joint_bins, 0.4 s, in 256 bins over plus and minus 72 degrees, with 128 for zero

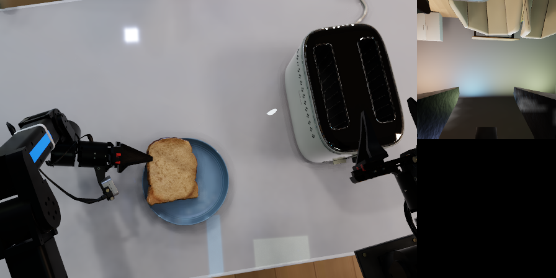R joints 0 10 5 0 0 0, 252 -278 364, 99 -6 -13, 6 100 -4, 70. L joints 2 169 111 -75 62 -121, 357 119 78, -32 -87 -37, -31 -27 91, 45. Camera 223 12 839, 16 -6 -99, -33 -94 0

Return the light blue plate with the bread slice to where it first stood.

128 128 128 128 128 128 213 133 122 128 118 121 138 140
